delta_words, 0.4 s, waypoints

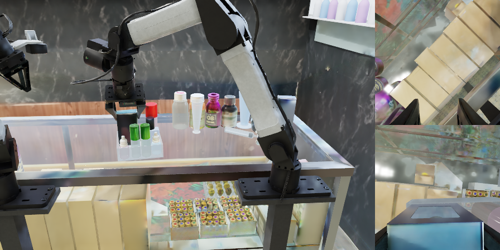R -176 310 815, -7 91 40, 98 0 19, 61. L -428 206 758, 24 93 27, 74 1 -67, 33. Camera 409, 0 39 92, 100 0 0

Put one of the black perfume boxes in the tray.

R down 2 near 1 tipaway 0 open 15 L right 0 close 1
